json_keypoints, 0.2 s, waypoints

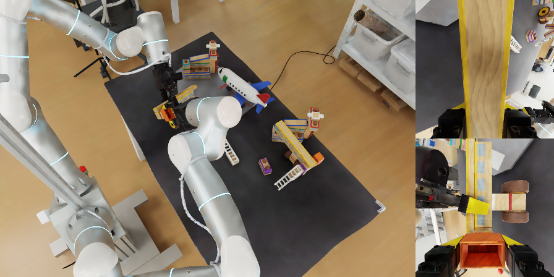R 464 87 183, -26 71 -66, 1 -68 -73, 52. L 499 137 138, -24 -71 -67, 25 -71 66, 31. Camera 181 -611 1260, 28 41 -87, 83 -56 0
{"right": {"points": [495.0, 2.8, 262.2, 463.9, 112.0, 209.2, 464.4, 63.0, 156.6]}, "left": {"points": [526.9, 221.5, 218.3, 504.9, 118.4, 155.4, 492.1, 154.7, 121.4]}}

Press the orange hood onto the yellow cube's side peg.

{"right": {"points": [494.1, 3.9, 259.8, 463.0, 99.2, 192.0, 463.1, 77.8, 169.1]}, "left": {"points": [526.7, 221.6, 218.3, 500.8, 129.6, 145.0, 495.9, 143.7, 131.8]}}
